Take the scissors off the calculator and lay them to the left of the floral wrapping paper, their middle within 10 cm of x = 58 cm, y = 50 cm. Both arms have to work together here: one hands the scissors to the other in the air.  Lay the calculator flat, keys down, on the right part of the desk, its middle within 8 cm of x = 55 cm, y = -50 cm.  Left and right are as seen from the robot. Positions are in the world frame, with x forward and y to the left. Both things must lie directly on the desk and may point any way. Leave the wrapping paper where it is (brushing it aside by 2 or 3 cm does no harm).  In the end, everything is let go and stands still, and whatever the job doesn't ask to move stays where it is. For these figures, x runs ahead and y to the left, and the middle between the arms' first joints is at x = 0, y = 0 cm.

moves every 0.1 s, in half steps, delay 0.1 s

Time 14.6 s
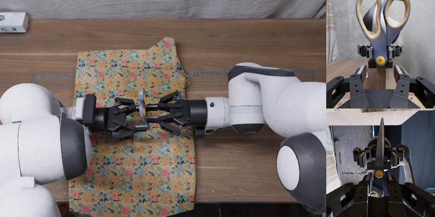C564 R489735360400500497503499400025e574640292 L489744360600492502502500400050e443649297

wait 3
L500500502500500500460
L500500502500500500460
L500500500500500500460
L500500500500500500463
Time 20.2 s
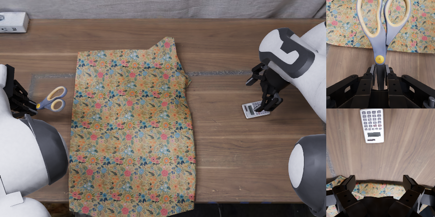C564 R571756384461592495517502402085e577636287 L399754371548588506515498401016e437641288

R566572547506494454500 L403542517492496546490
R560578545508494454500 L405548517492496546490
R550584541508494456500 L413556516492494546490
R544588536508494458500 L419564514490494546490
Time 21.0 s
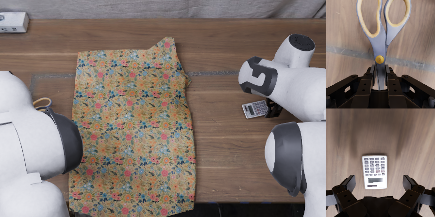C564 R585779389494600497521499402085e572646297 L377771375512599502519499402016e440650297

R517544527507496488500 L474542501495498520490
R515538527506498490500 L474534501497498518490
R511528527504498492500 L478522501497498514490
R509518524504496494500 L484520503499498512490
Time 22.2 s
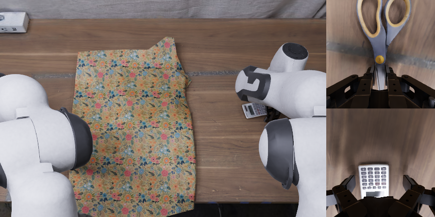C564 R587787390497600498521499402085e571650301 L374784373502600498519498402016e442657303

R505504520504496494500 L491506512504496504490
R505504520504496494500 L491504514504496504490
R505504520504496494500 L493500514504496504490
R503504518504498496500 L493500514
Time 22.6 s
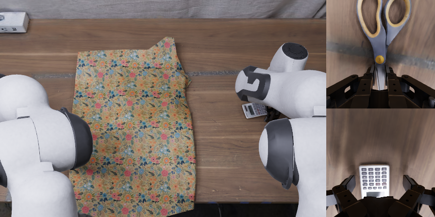C564 R587787390498600499521499402085e571651301 L374785373501600498519498402016e442658303

R501504514 L493498512
R500502508 L493498512
R500500506 L493498512
L493498512
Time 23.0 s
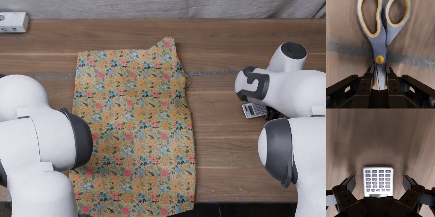C564 R588787392499600500522500402085e571652302 L374785373501600498519498402016e442658303

L493500512
L496500510
L498500508
L498502506
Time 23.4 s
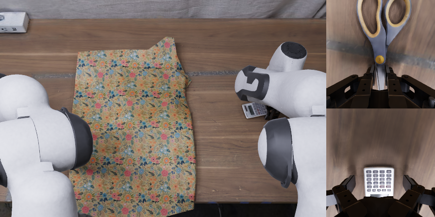C564 R588787392499600500522500402085e571652302 L373785374500600499520499402016e442658303

L498500504
L498502504
L498500504
L498500504
L498500504
L498500504
L498500504
L498500504
hold
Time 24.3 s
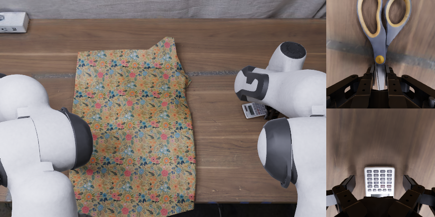C564 R588787393499600500522500402085e571652302 L373785375500600499521499402016e442658303

hold
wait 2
R500502498500500500492 L500502500500500500529
R498506500500500500492 L500502500500500500529
R498506500500500500486 L500500500500500500528
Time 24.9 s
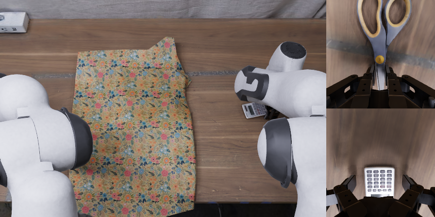C564 R588787393499600500522500402083e571652302 L373785375500600499521499402017e442658303

R498506500500500500491 L500500500500500500519
R500504500500500500460 L500500500500500500510
R500502500500500500460
R500500500500500500460
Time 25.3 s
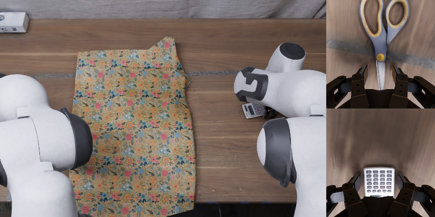C564 R588788392500600500522500402060e571652303 L373785375500600500521500402045e442658303

R500500500500500500460
R500500500500500500460
R500500500500500500460
R500500500500500500460
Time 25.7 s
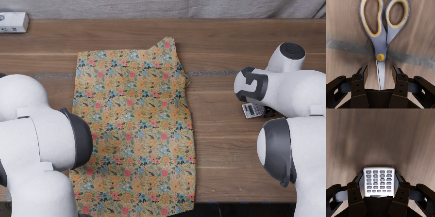C564 R588788392500600500522500402054e571652303 L373785375500600500521500402045e442658303

hold
R492474496 L506466498498498496500
R486448493502498502490 L512430499496494492500
R477418489511490513490 L528392493489486481500
R469394482521484523490 L543362486481478471500
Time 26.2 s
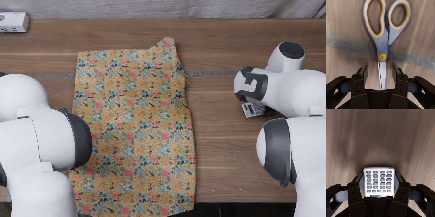C564 R587787393500600500522500403054e570652302 L373784376500600500522500402045e442658303

R461386472528478531490 L563358475478474465500
R460386460532474538490 L578368468474472463500
R456392452534472538490 L586398458474472463500
R451400448536470538490 L586422454474474467500
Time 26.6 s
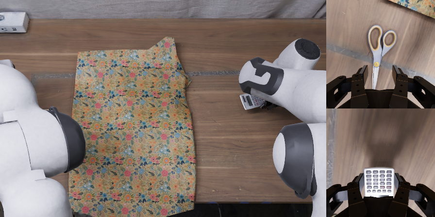C564 R582773395486598514530517406054e575643294 L382765376519598493535486407045e440651298

R443408445536470536490 L588440452476476469500
R437414443536470534490 L592450452476476469500
R433422443538470532490 L598454455478476467500
R429426442538470532490 L602456457480474465500
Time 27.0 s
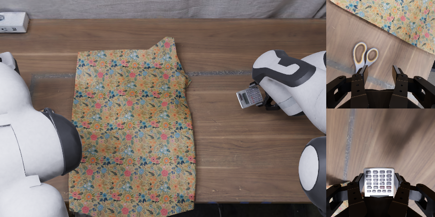C564 R576763391467591525535537414054e581636285 L393758372533594486543472414045e440647295

R425432440538470532490 L606460455482474463500
R419434440536468534490 L609462451482472463500
R417438442538468534490 L609464449482472463506
R415440444540468534490 L611464447482472463506
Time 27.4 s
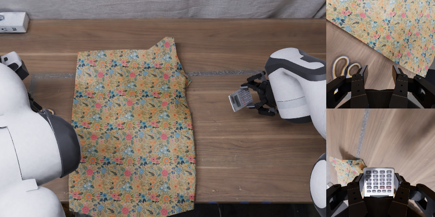C564 R565755385447577536537559428054e582631278 L408754368550585482548456424046e440645293

R413446444540468534490 L613464447482472461508
R411448444540470536490 L613464447482472461500
R411452446542470536490 L613464447482472461506
R411454446542472536490 L611462447482474463500
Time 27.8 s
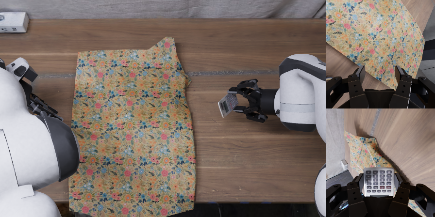C564 R553750379430560539534576445054e582629274 L422753363565574483550442436055e440643291

R412456448544472536490 L611462447482474463505
R412458452544474536490 L611460447482474463500
R412462454544474538490 L611460447482472461505
R412466458544476538490 L611460445482472461500
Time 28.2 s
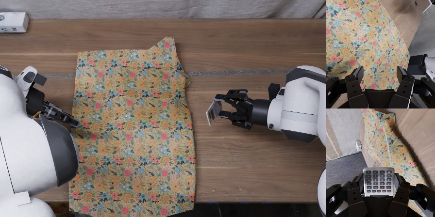C564 R540746372416540536527589464054e584630275 L436751359577562487548429448061e441640288

R412466460544476540490 L611460445482472461505
R414466464544476540490 L611460445482474463500
R418466466544478540490 L611458445482474463506
R421466470544480540490 L613458447482474463500
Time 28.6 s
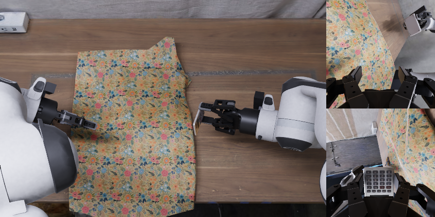C564 R527744365406519528515597482054e587633280 L450749355587548493542418461068e441638285

R447468485534488532490 L613458449482474463505
R470470501523496523490 L613458449482474463500
R490472509517500515490 L613460451482474463505
R497468512513502511490 L612460453482474463500
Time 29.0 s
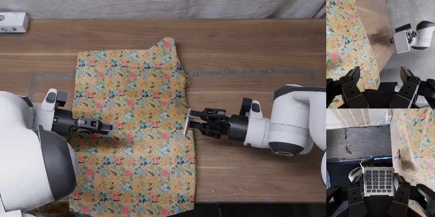C564 R520744360403506522504600494054e589637285 L464747351594533502533409474073e442635282

R497468512514502509490 L612462457482474463507
R498468508512502509490 L612462459482476463500
R496470506512502509490 L610464463482476465505
R496470504512502509490 L610464467482476465500
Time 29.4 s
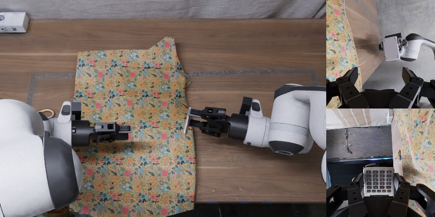C564 R520744361403505523504600495054e590638286 L479745349597519513520403487081e444634280

R496470504512502509490 L607464475484476465500
R496470504512502509490 L607466481484478467500
R496470504512502509490 L601468489487484473500
R496470504512502509490 L596472495491488480500
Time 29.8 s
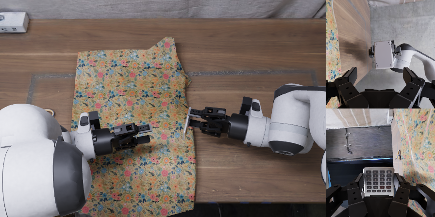C564 R520744361403504523503600495054e590638286 L494744349597506525507400497083e448633280

R498476504508502508490 L566474493495494486500
R498484504506502506490 L552480495496498490500
R500492502 L544486496
R498496502 L544490498
